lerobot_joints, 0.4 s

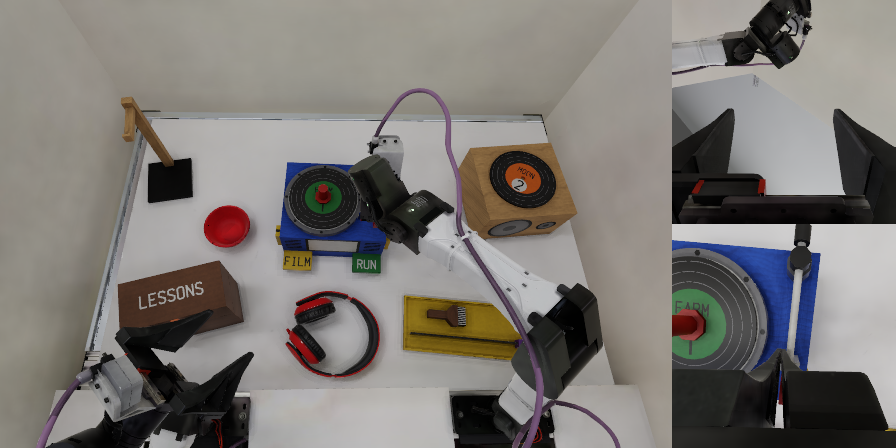R joints 39 108 92 -34 25 27, 410 -47 160, 71 4 -71, 5 -100 -1, 0. L joints -14 0 39 -29 26 -17, 111 194 332, 75 -64 16, 66 72 -21, 88. Camera 35 49 887, 41 -2 -91, -1 -100 2
{"right_j1.pos": 38.7, "right_j2.pos": 108.5, "right_j3.pos": 92.0, "right_j4.pos": -34.1, "right_j5.pos": 24.5, "right_j6.pos": 27.2, "right_grip.pos": 0, "left_j1.pos": -13.8, "left_j2.pos": 0.0, "left_j3.pos": 38.7, "left_j4.pos": -28.6, "left_j5.pos": 26.3, "left_j6.pos": -16.9, "left_grip.pos": 99}

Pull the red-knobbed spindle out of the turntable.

{"right_j1.pos": 44.2, "right_j2.pos": 107.1, "right_j3.pos": 97.4, "right_j4.pos": -37.2, "right_j5.pos": 29.8, "right_j6.pos": 27.4, "right_grip.pos": 17, "left_j1.pos": -13.8, "left_j2.pos": 0.0, "left_j3.pos": 38.7, "left_j4.pos": -28.6, "left_j5.pos": 26.3, "left_j6.pos": -16.9, "left_grip.pos": 99}
